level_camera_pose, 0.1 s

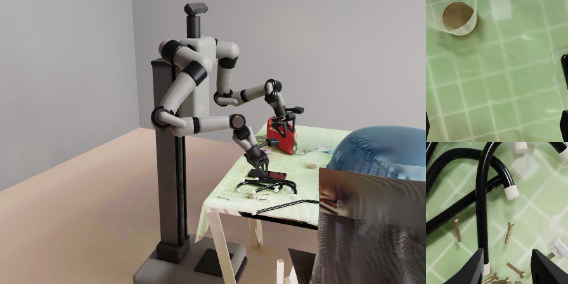R 208 704 1581, 45 88 16, 35 0 -94, 31. L 358 645 1892, 34 91 -23, -56 0 -83, 89. Base. Camera 813, 0 34 94, 100 0 0
R552676645545588516535500406031 L589661723534591477444500417089 B500500500

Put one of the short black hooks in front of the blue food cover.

R549677647544588517537500407031
